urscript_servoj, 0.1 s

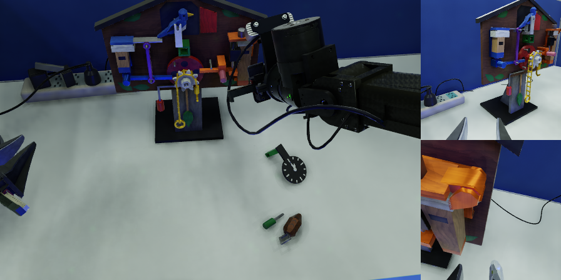R joints 26 99 74 -4 17 1, 486 -123 205, 86 11 -49, 19 -97 12, 20. L joints 17 97 21 92 54 -11, 366 269 188, 79 -60 14, -61 -79 0, 22. Camera -43 22 618, 68 -6 -73, -9 -100 0
servoj([0.4559, 1.7219, 1.2878, -0.0658, 0.2976, 0.0220]) # right
rq_move(198) # right
servoj([0.2995, 1.6876, 0.3692, 1.6113, 0.9385, -0.1972]) # left
rq_move(191) # left

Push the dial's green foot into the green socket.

servoj([0.3464, 1.7265, 1.2344, -0.2191, 0.0619, -0.1639]) # right
rq_move(201) # right
rq_move(194) # left
